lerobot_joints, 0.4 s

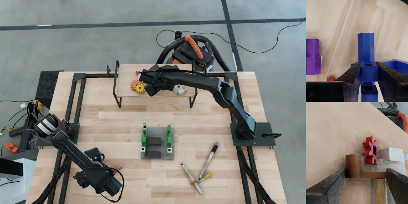R joints -17 129 125 -75 36 35, 240 -43 175, 60 -2 -80, 44 -83 35, 48. L joints -42 111 77 -79 4 116, -180 275 84, 20 34 -92, 89 33 31, 18. Camera -295 -10 1042, 43 2 -90, 0 -100 -2
{"right_j1.pos": -17.3, "right_j2.pos": 129.1, "right_j3.pos": 124.8, "right_j4.pos": -75.0, "right_j5.pos": 36.2, "right_j6.pos": 34.8, "right_grip.pos": 60, "left_j1.pos": -41.5, "left_j2.pos": 110.7, "left_j3.pos": 77.0, "left_j4.pos": -78.5, "left_j5.pos": 4.0, "left_j6.pos": 116.1, "left_grip.pos": 23}

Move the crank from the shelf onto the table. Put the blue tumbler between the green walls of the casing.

{"right_j1.pos": -15.7, "right_j2.pos": 129.3, "right_j3.pos": 128.7, "right_j4.pos": -79.7, "right_j5.pos": 36.5, "right_j6.pos": 36.9, "right_grip.pos": 45, "left_j1.pos": -41.6, "left_j2.pos": 109.5, "left_j3.pos": 79.1, "left_j4.pos": -81.6, "left_j5.pos": 4.0, "left_j6.pos": 116.0, "left_grip.pos": 7}
